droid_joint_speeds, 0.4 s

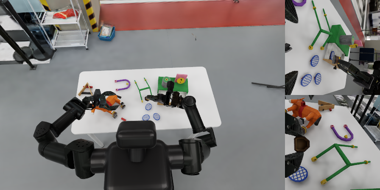R joints -21 -32 14 -97 -117 59 -44, 481 -83 145, 38 64 -67, 0 -72 -69, 33. L joints -44 62 -67 -91 51 -3 -40, 475 137 147, 27 -87 -40, -95 -31 4, 95. Camera -96 -15 1280, 47 -2 -88, -3 -100 0

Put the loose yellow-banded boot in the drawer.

[-0.06, -0.16, 0.00, 0.03, -0.02, 0.05, -0.18, 1.00, -0.08, 0.15, -0.01, -0.27, 0.04, 0.42, 0.26, 0.00]
